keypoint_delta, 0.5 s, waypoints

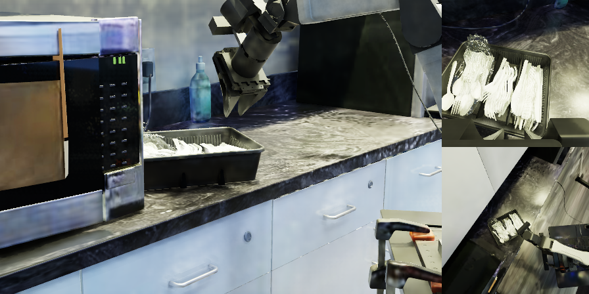R 27 233 1296, -37 67 64, 86 0 51, 30. Camera 387, 0 23 97, 100 0 0

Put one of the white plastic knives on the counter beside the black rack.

R482526535537512516536509497
